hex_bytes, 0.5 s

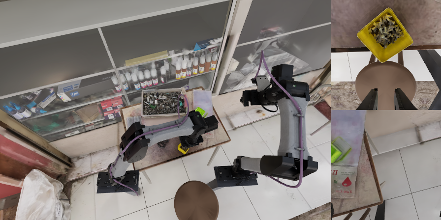R 402 637 434, -3 89 45, 100 1 5, 90. L 114 805 277, -2 100 -2, 96 2 27, 14. Camera 947, 0 86 51, 100 0 0

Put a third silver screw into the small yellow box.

80080080080080080000080A7F980680F8047FDDC4
